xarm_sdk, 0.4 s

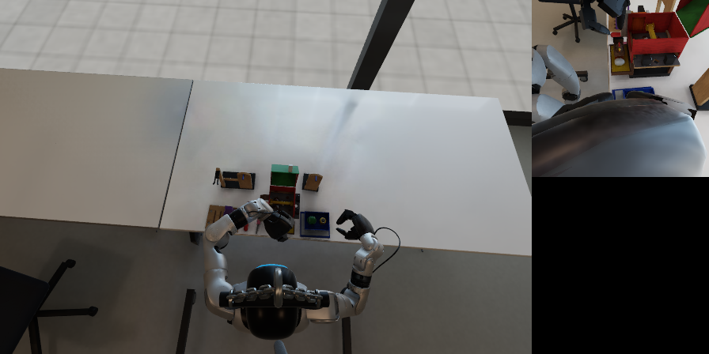R 260 -245 169, 10 81 -58, 99 -12 0, 13, tips -29 72 132, -26 89 124, -56 39 53. L 270 -43 125, 31 -18 -93, -89 -39 -22, 21, tips 29 68 127, 29 96 124, 58 42 50. Camera 26 15 1137, 40 1 -92, 3 -100 0
right.set_servo_cartesian([260.1, -245.4, 169.0, -179.8, -54.9, 82.9])
right.set_gripper_position(114)
right.move_thumb(-28.9, 72.1, 132.2)
right.move_index(-26.4, 88.8, 123.8)
right.move_middle(-56.1, 38.5, 53.0)
left.set_servo_cartesian([270.4, -42.5, 125.4, -166.8, -16.5, -70.3])
left.set_gripper_position(187)
left.move_thumb(28.6, 68.1, 127.2)
left.move_index(29.2, 96.1, 123.8)
left.move_middle(58.3, 42.5, 50.4)

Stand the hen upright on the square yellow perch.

right.set_servo_cartesian([237.4, -276.2, 181.2, -177.3, -60.3, 80.0])
right.set_gripper_position(174)
right.move_thumb(-28.8, 72.9, 132.0)
right.move_index(-26.2, 88.1, 123.5)
left.set_servo_cartesian([267.4, -43.0, 120.3, -167.5, -16.0, -70.8])
left.set_gripper_position(244)
left.move_thumb(28.5, 69.0, 127.0)
left.move_index(29.0, 95.3, 123.6)
